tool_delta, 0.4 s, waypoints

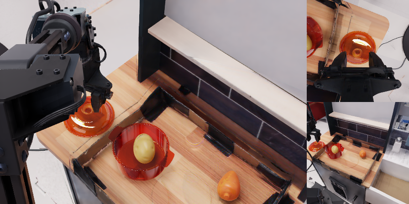R -108 541 436, -1 100 1, -91 -1 41, 40. Camera 597, 0 79 62, 100 0 0

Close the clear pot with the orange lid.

R499497525501499499499
